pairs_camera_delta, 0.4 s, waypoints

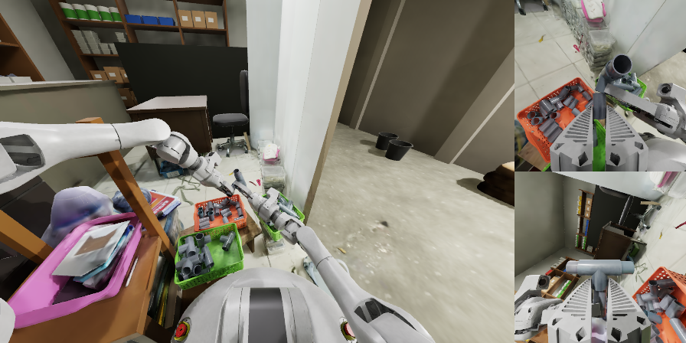R -98 74 753, -71 -46 53, 18 61 77, 35. L -137 101 727, 38 54 75, 88 2 -47, 28. Base. Camera 759, 0 -84 -55

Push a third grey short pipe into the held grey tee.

R: position x=+0 y=+0 z=+0 grip=-35 | L: position x=+3 y=-4 z=+2 rotation rx=+3.3 ry=+5.5 rz=+5.5 grip=-28
